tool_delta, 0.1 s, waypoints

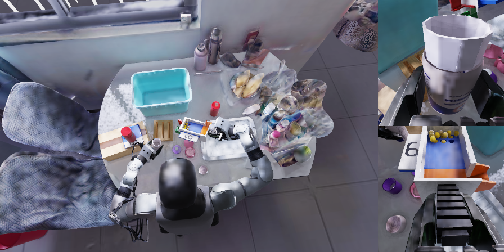R 103 903 329, -75 63 21, 38 15 91, 22. L -160 969 298, 58 26 77, 76 15 -63, 46. Camera 1068, -1 93 37, 100 1 0

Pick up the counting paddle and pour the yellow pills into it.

R500500500500500500478 L485515495499501498454
